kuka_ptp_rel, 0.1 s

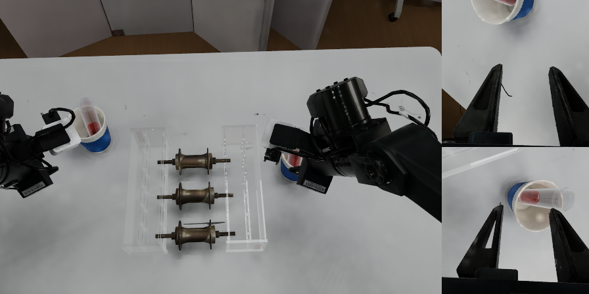R joints 24 106 -76 33 5 -47, 345 -168 164, 40 24 -88, 88 -35 30, 43. L joints -10 102 -69 28 0 55, 363 264 164, 49 -9 -87, -80 -43 -41, 44. Camera 80 -22 755, 44 -2 -90, -4 -100 0

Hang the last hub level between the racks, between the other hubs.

R: PTP_REL {A1 -1.16, A2 -0.77, A3 1.35, A4 -0.96, A5 -0.35, A6 -0.25}
R: GRIP(43.7)
L: GRIP(44.5)
